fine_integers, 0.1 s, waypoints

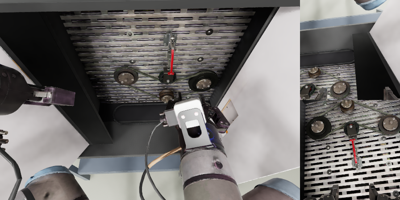R 305 -39 610, 96 0 -29, 3 99 12, 51. L 260 279 643, 48 0 -88, 2 100 1, 88. Camera 66 45 939, 57 4 -82, 6 -100 0
30536,-3888,61005,1110,18614,891,5138,25993,27939,64274,279,26378,34,8760

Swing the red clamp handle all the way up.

37787,-1451,59821,924,16983,1504,2740,25993,27939,64275,279,26378,34,8760
